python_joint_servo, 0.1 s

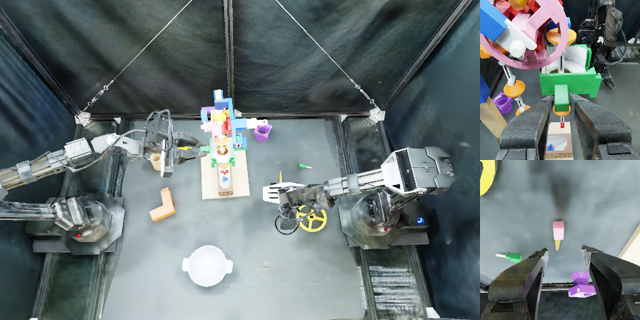R joints -2 2 38 -32 54 -71, 103 -173 58, 43 0 -90, 1 100 0, 35. L joints 29 -26 37 105 -25 -99, 118 74 323, 6 -96 -26, -100 -6 0, 15. Camera -251 -6 1043, 43 -2 -90, -2 -100 2
right.servo_j([-0.038, 0.032, 0.664, -0.558, 0.934, -1.231])
right.gripper.move(0.035)
left.servo_j([0.506, -0.448, 0.638, 1.837, -0.439, -1.729])
left.gripper.move(0.015)

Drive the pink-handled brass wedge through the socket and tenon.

right.servo_j([-0.040, 0.022, 0.676, -0.549, 0.932, -1.220])
right.gripper.move(0.034)
left.gripper.move(0.000)
